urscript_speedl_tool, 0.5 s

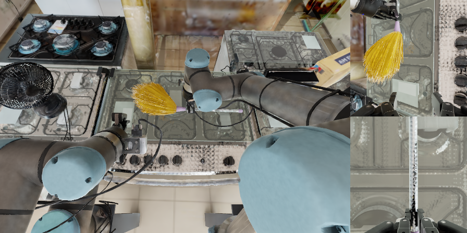R 79 695 419, 0 100 0, 0 0 -100, 13. L -148 525 230, 0 81 59, -1 59 -81, 59. Camera 763, 2 88 48, 100 -2 0

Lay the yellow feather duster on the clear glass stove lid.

speedl(in_tool([0.000, 0.000, 0.000, 0.00, 0.00, 0.00]), a=5) # right
rq_move(242) # right
speedl(in_tool([0.000, 0.000, 0.000, 0.00, 0.00, 0.00]), a=5) # left
rq_move(81) # left
